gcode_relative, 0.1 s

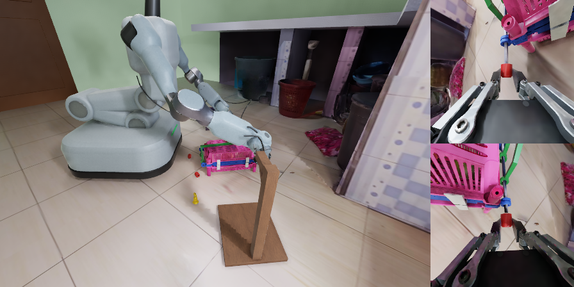R 580 -184 84, 27 54 -80, 90 16 41, 24. L 530 95 84, 64 -40 -66, -75 -13 -64, 24. Camera 328 -1060 712, -2 87 -49, 100 3 0

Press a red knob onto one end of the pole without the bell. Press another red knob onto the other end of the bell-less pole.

T1 G91 G1 X0.0 Y1.7 Z0.1 A0.0 B0.0 C0.0 S0.0
T2 G91 G1 X0.2 Y-1.8 Z0.1 A0.0 B0.0 C0.0 S0.0
